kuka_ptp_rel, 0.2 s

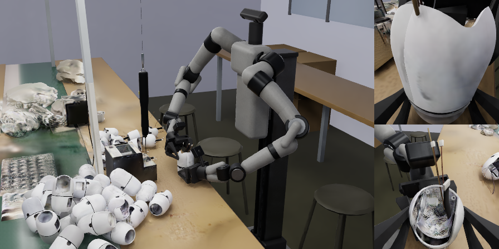R joints -29 35 -67 -90 22 -14 -40, 340 91 95, -11 93 -34, 99 12 1, 67. L joints 23 55 -17 -108 20 -23 -39, 339 99 30, 40 -88 -24, -91 -41 0, 69. Camera 930 1692 857, -33 -88 -34, -94 35 0

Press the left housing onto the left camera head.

R: PTP_REL {A1 0.45, A2 -0.44, A3 0.14, A4 0.81, A5 -0.44, A6 -0.46, A7 -0.08}
R: GRIP(56.5)
L: PTP_REL {A1 0.03, A2 0.01, A3 0.05, A4 -0.02, A5 0.00, A6 0.02, A7 -0.02}
L: GRIP(60.3)
